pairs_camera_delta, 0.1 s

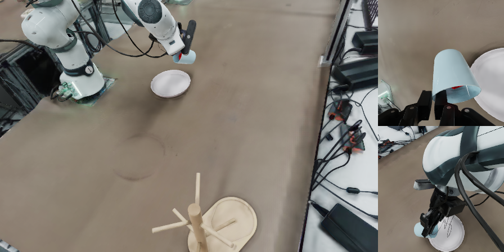R -44 -341 1062, 18 -4 98, -27 96 9, 5. Camera 737, -12 -65 -75

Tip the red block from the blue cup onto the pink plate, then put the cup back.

position x=-20 y=+20 z=+15 rotation rx=+3.2 ry=+2.5 rz=-15.6 grip=-5
